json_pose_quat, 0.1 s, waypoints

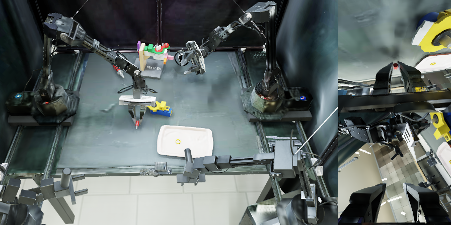R 58 -107 200, -79 62 6, -35 -36 -86, 31. L -84 96 35, -42 -1 -91, -12 -99 6, 12. Camera -883 -16 1017, 65 -2 -76, -2 -100 0
{"right": {"position": [0.058, -0.107, 0.200], "rotation": [0.550, -0.673, -0.130, 0.477], "gripper": 0.031}, "left": {"position": [-0.084, 0.096, 0.035], "rotation": [0.018, 0.974, -0.064, -0.215], "gripper": 0.012}}

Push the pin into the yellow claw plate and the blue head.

{"right": {"position": [0.058, -0.108, 0.200], "rotation": [0.551, -0.673, -0.132, 0.476], "gripper": 0.032}, "left": {"position": [-0.086, 0.082, 0.045], "rotation": [0.094, 0.972, -0.184, -0.111], "gripper": 0.000}}
